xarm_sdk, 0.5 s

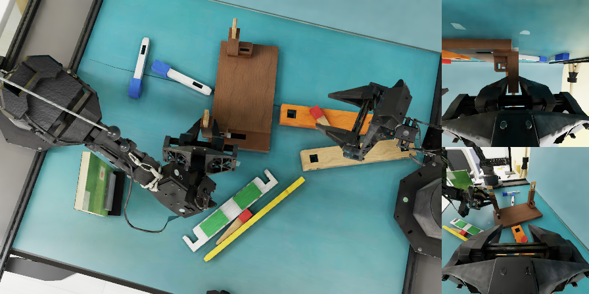R 117 -158 141, 16 93 -33, 98 -17 -1, 65. L 39 77 82, 87 11 -48, -13 99 -1, 24. Camera -206 -21 979, 23 6 -97, 26 -97 0
right.set_servo_cartesian([116.8, -157.5, 141.4, -178.9, -70.6, 79.0])
right.set_gripper_position(850)
left.set_servo_cartesian([39.4, 76.7, 82.1, -178.6, 61.4, -171.3])
left.set_gripper_position(313)

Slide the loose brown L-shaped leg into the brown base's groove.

right.set_servo_cartesian([116.7, -157.3, 141.6, -179.0, -70.6, 79.0])
left.set_servo_cartesian([40.7, 61.5, 81.3, -178.3, 61.0, -171.0])
left.set_gripper_position(0)
